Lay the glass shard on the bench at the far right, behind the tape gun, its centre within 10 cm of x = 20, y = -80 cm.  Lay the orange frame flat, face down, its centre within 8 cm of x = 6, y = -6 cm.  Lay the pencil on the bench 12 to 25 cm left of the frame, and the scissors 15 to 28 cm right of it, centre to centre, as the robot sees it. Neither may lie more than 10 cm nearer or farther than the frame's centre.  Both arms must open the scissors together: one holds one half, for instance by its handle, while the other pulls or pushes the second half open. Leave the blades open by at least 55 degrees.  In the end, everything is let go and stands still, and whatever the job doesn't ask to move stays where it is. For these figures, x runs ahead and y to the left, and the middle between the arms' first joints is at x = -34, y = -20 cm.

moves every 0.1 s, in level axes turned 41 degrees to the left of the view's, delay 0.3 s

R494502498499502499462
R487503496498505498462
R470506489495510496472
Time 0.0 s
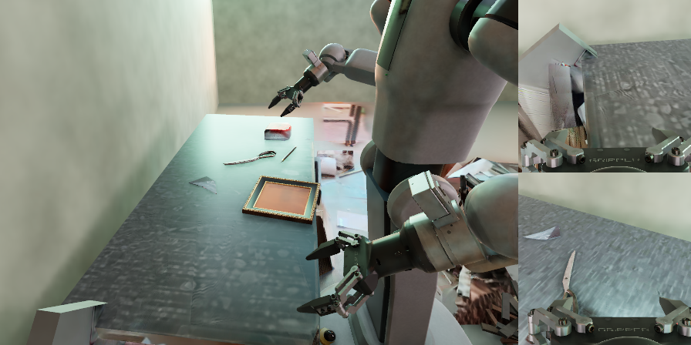C563 R547658386424559525532502595102e630625283 L418657237454559567582500557101e530607140

R457508484492514494491
R442507478491515493500e570399572
R440522469486519486500e557398613
R430534458481524483500e516435638
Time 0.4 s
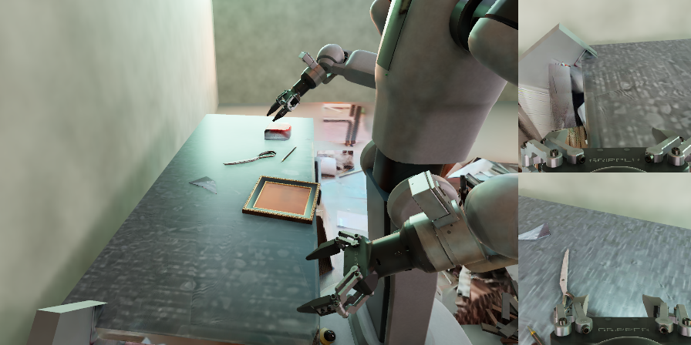C563 R540660386429564531544505589065e630625283 L418657237454559567582500557101e530607140

R424543448477529480500e473476654
R422551439473532475500e429517657
R424556433471535470500e386554643
R426560428469536465500e352549649
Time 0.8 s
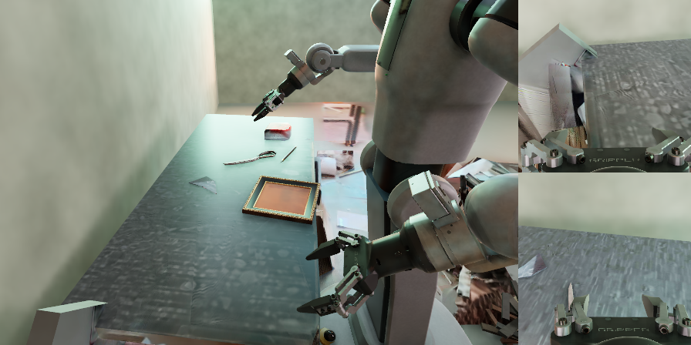C563 R521656387434564540558510581065e640610302 L418657237454559567582500557101e530607140

R423559422468535461500e323489686
R422556419467533457500e296439694
R436557425468533450500e277394680
R458560442474533446500e284392643
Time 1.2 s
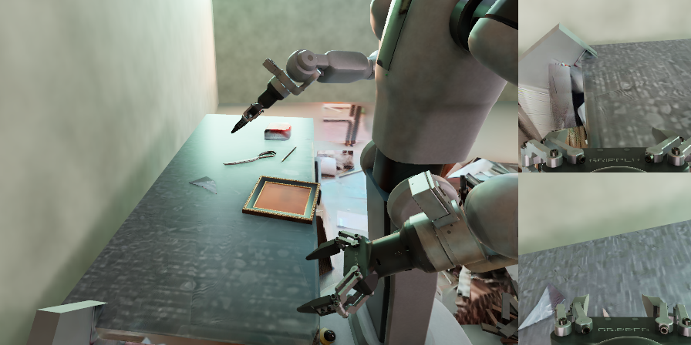C563 R500661384442569544575525561065e629619322 L418657237454559567582500557101e530607140

R473558462482532444500e295393607
R492548488493527449500e330397577
R502533511503521459500e370409549
R507512529509514474500e420432527
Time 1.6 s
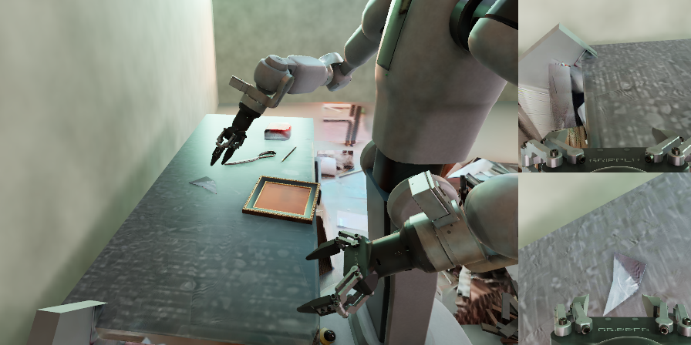C563 R463673357454586521586537536065e587620356 L418657237454559567582500557101e530607140

R502498528508506490500e469466509
R502499511502501498500
hold
hold
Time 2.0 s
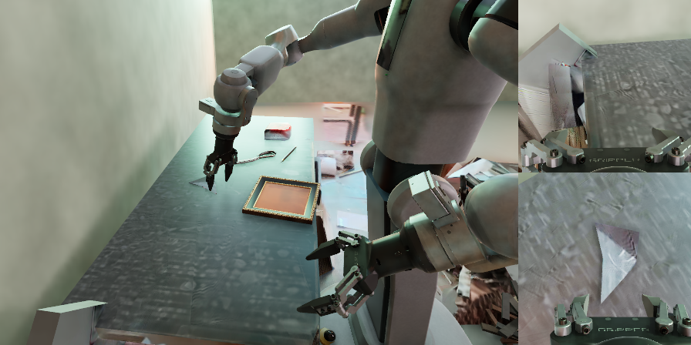C563 R462684355495597523599501517065e549599372 L418657237454559567582500557101e530607140

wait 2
R499501507500500500494
R498502515500501500494
R497504525
R496505530e500487505
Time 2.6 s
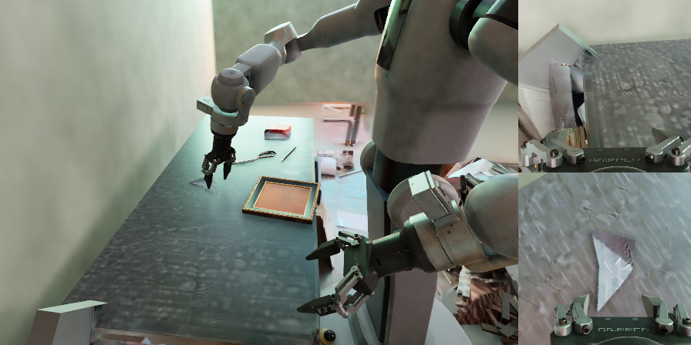C563 R462684357496597524599500517064e548597373 L418657237454559567582500557101e530607140

R498505523e499486505
R500505515
R500507505
R500507502
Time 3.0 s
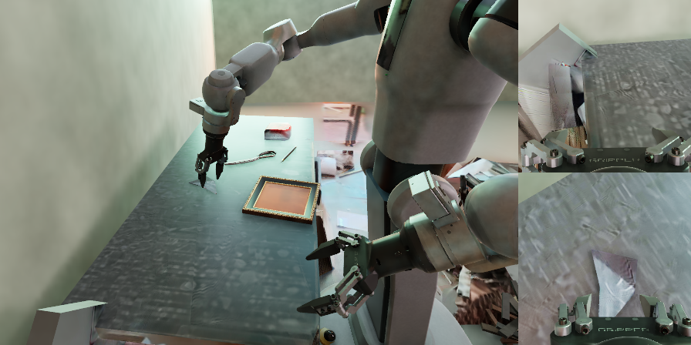C563 R461686363496597523599501516059e549595374 L418657237454559567582500557101e530607140

R500505500500500500494
R500503500500500500494
R500503500500500500488
R500503500500500500488
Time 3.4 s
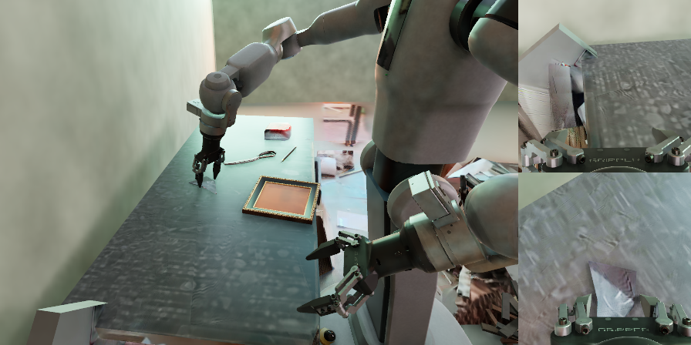C563 R460688368496597524599500516059e549594374 L418657237454559567582500557101e530607140

R501502499500500500488
R501503499500500500488
R501503499500500500494
R500503499500500500494
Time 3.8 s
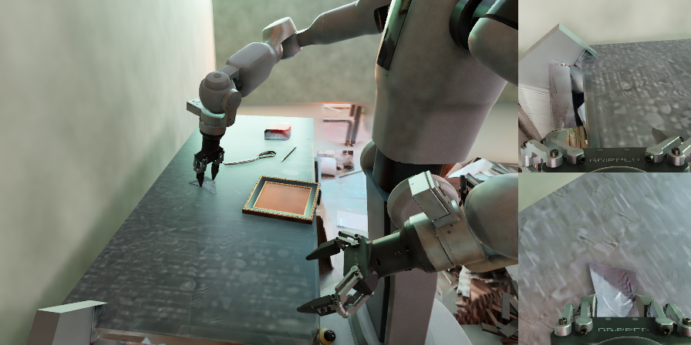C563 R460688368496597524599500515048e549594374 L418657237454559567582500557101e530607140

R500502499500500500494
R501501499500500500504
Re497494501
Re497494501
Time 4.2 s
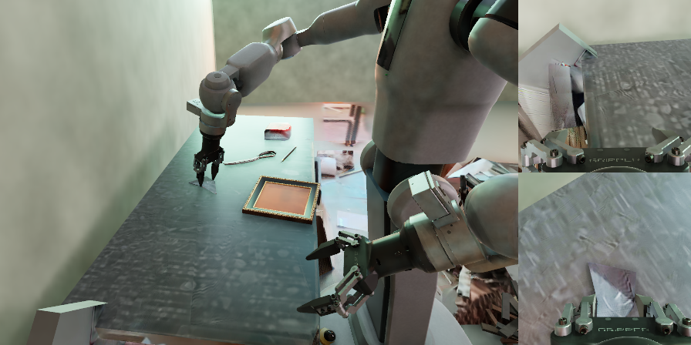C563 R460688368496597524599500515048e549594374 L418657237454559567582500557101e530607140

hold
hold
hold
R503493502
R505485504
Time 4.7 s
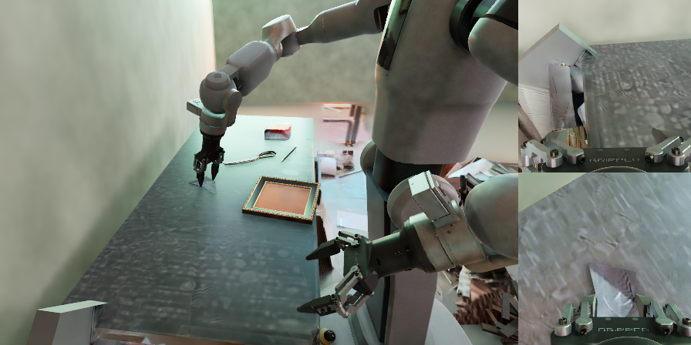C563 R460688368496597524599501515048e549592375 L418657237454559567582500557101e530607140

R514475521500496500500
R522469534500493501500
R533478549501489501500
R537490552501484501500
R543497556501483500500
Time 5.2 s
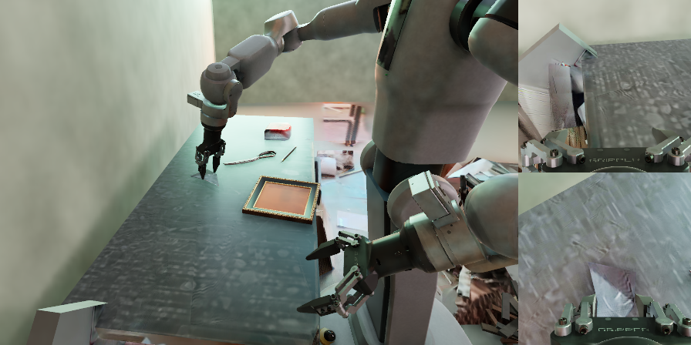C563 R465682372496597523598499520048e555588376 L418657237454559567582500557101e530607140

R543497556500483500500e553493496
R542497557500483500500e547494493
R542498557500484500500
R543498557501484500500
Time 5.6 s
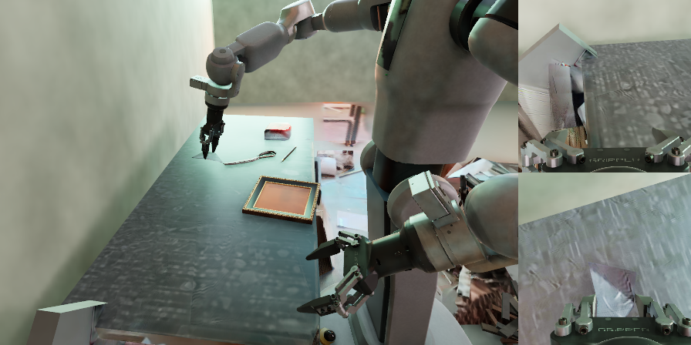C563 R478678390490597522592500540048e573582378 L418657237454559567582500557101e530607140

R544497558501484500500
R550495564502480499500e481407501
R563493577502478498500e483426498
R572494585502478497500e487453497
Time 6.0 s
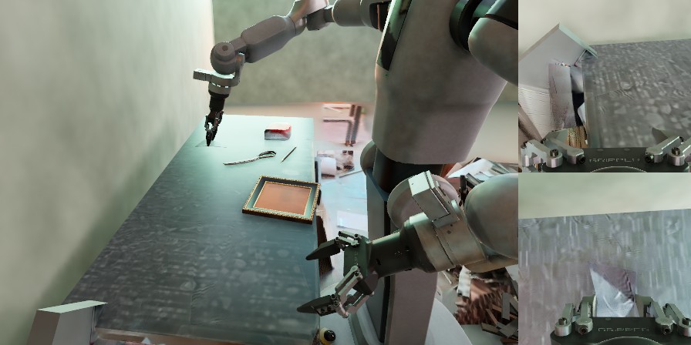C563 R493679411483597517577502564048e588573377 L418657237454559567582500557101e530607140

R575496586502479497500e487478500
R561509568502486497500e482497503
R545521549501494497500
R522520525
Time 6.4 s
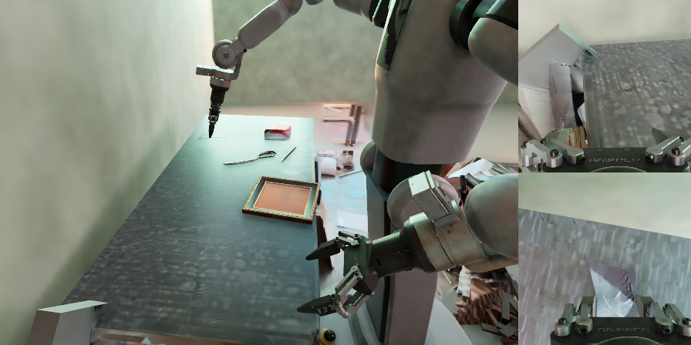C563 R504679427478597514561503579048e583554377 L418657237454559567582500557101e530607140

R505513509
R498505503501500500515
R498501501501500501515e495498500
R497498501500499501512e495496500
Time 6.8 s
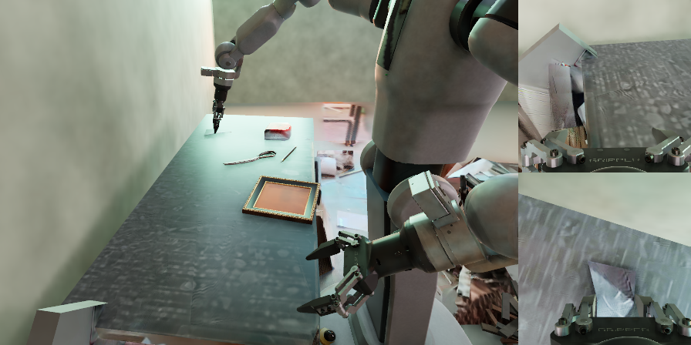C563 R522686446480597512551500586048e577556379 L418657237454559567582500557101e530607140

hold
R499498502
hold
hold
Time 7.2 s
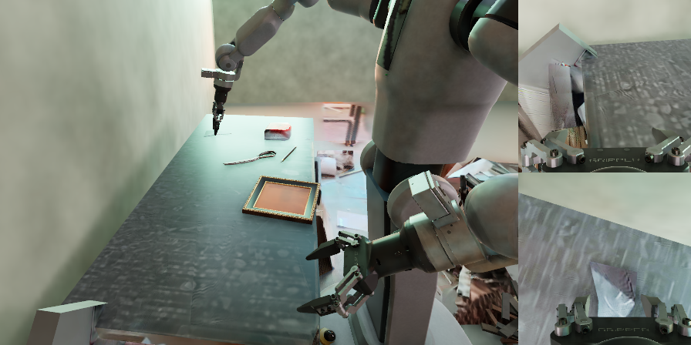C563 R522687446479597512551501586062e575556379 L418657237454559567582500557101e530607140

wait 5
R500489500
R500479500
R498466493500499501494
R498458484500497502494
R487473462500490506488
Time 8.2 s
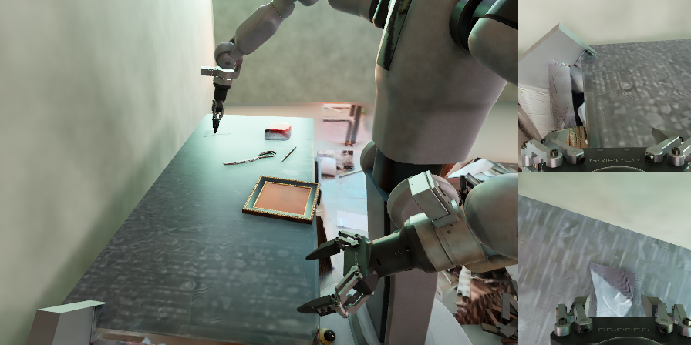C563 R522685446479597512550500586062e575555379 L418657237454559567582500557101e530607140

R478492443500484509489e529483489
R476504428498482510492e527491490
R477504427498481509500
R475504426498481510500
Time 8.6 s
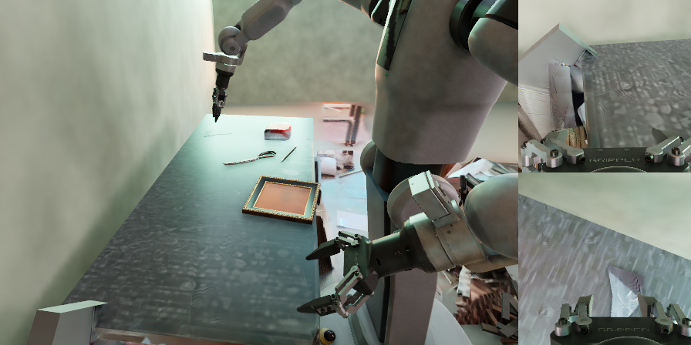C563 R518672437473596511542501591052e587547375 L418657237454559567582500557101e530607140

R474502426498481510500
R475503426498482510500
R475503427499482510500e520518495
R476503426499481510500e517521497
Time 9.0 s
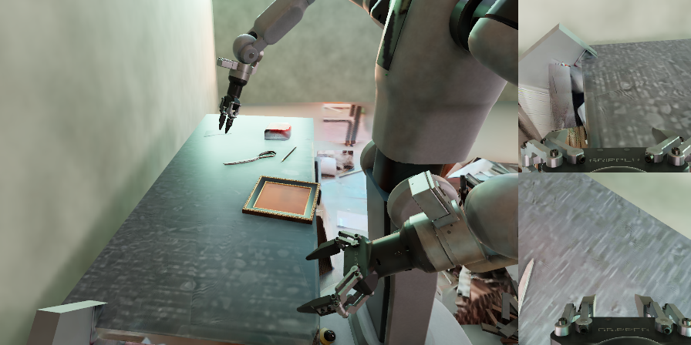C563 R508673410458591501515506599047e596546372 L418657237454559567582500557101e530607140

R474501426498482511500
R475502427498481510500
R476503427498481509500
R476503427499481509500e485514508
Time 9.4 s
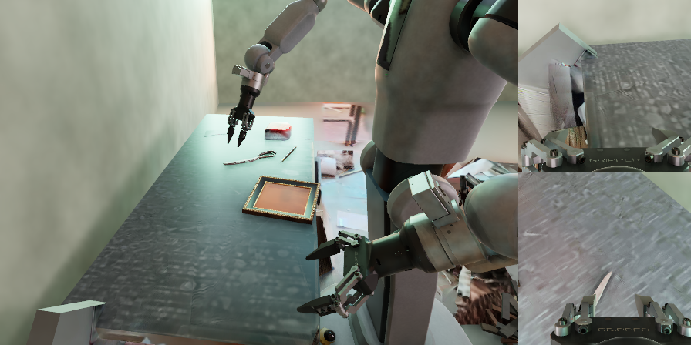C563 R500674385449585489490506599047e603551370 L418657237454559567582500557101e530607140

R477503427499481510500e483518509
R478507430498484509500
R480513434499485507500
R487516452499491503500
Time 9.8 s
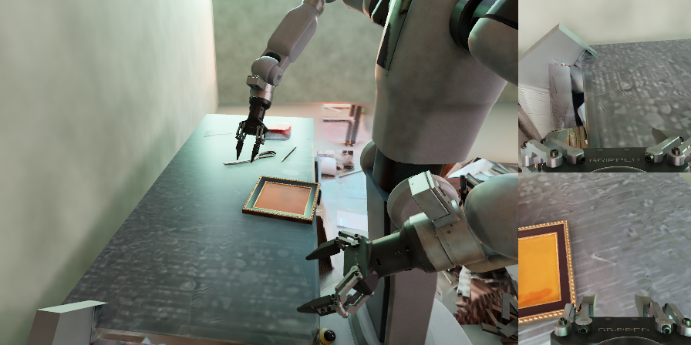C563 R489674357442577474463503593047e597553373 L418657237454559567582500557101e530607140

R494518470499497500500e482518506
R498511486e496514502
R500503494
hold
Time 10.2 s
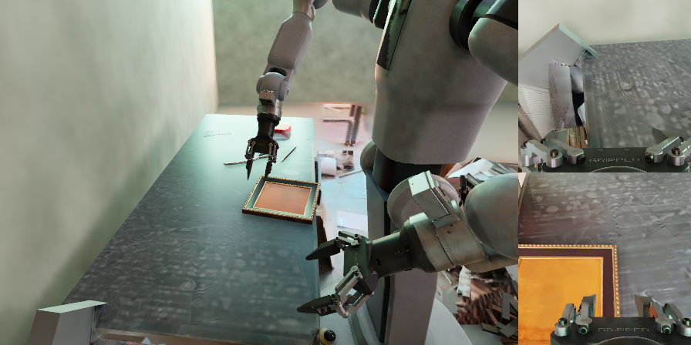C563 R480679332441571462445499584047e584558378 L418657237454559567582500557101e530607140

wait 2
R496505501
R492509503
R491511501 Le493487489
R491511497 Le491483486
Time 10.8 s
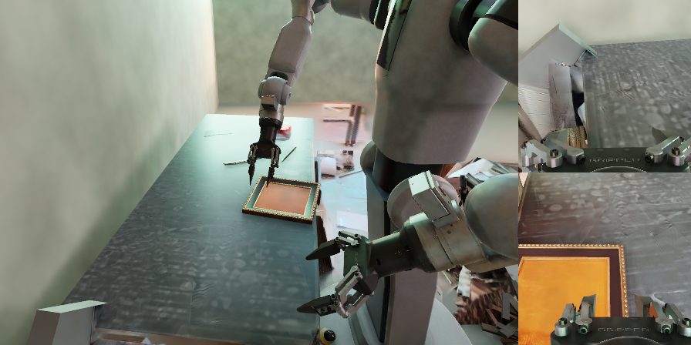C563 R480681330441571461445500584047e582562378 L418657237454559567582500557101e530606140

R495507497499500500460 L502502500
R498502499499499500460
R500501501500500500466
R500500500500500500480
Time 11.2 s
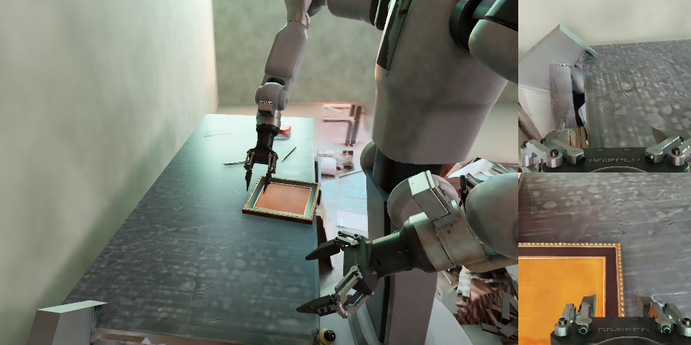C563 R477685329441571461445500584041e577563379 L418657237454559566582500557101e528603137

R500500500500500500479
R500500500500500500479
R500491500
R500482500
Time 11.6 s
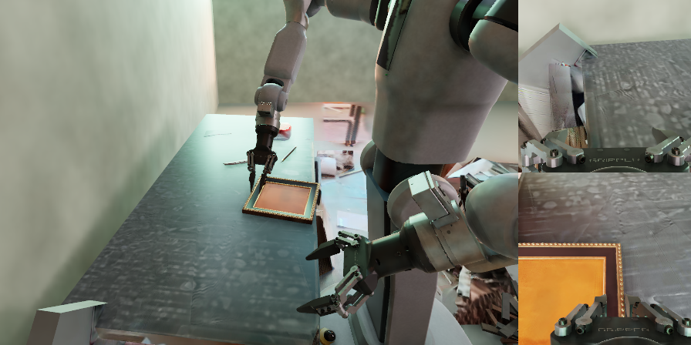C563 R476685329441571461445500583022e577564379 L418657237454559566582500557101e528603137

R493464496504497506490 L503499505502503499460
R488451492508494511490e532493493 L506499510504505498460e485489488
R482452486513491517490e529499493 L511499520509510496460e475490485
R477457484516489522490 L517501528512516495470
R477461480516487523490 L519501534514519494482
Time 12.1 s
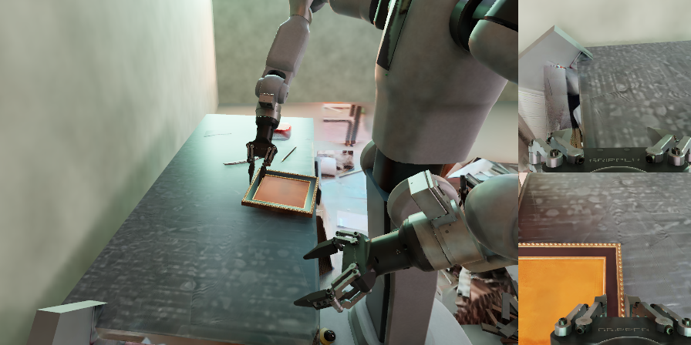C563 R476676329439570463442493581022e582561378 L419656239457558569584497554082e525603136

R477462481516487523490 L520500538516520493491
R478463482517488522490e503506500 L521499540517521492500
R478463482517488522490e501508500 L521501539517521492500
R478463483516488522490 L520501539517521493500
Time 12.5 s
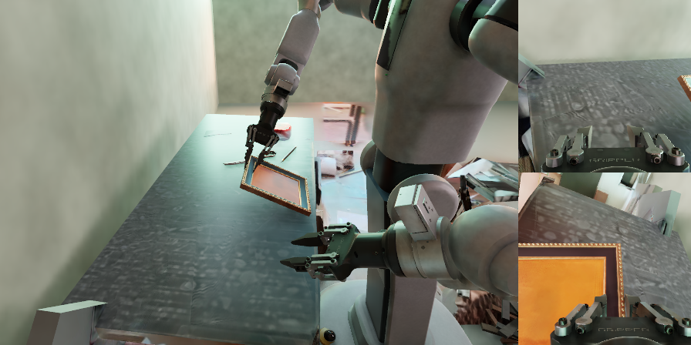C563 R466660324425558467438456565022e588560377 L428654253480545587594482530043e512603132

R478464483516488522490 L520501539517521493500
R478465483516488521490 L517501536515519493500
R480468484516489520490e489507503 L515502533513517494500
R485477491511492515490e494508502 L510502524509512496500
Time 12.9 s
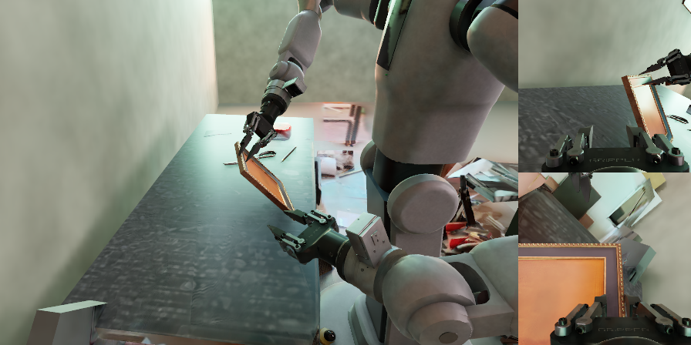C563 R457645318415540466449423538022e588562377 L438652270515520597595469492042e490614136

R490485495506495509490 L505502515506507497500
R494493498503498504490 L501501507503503498500
R497496499 L499501502
R499497500
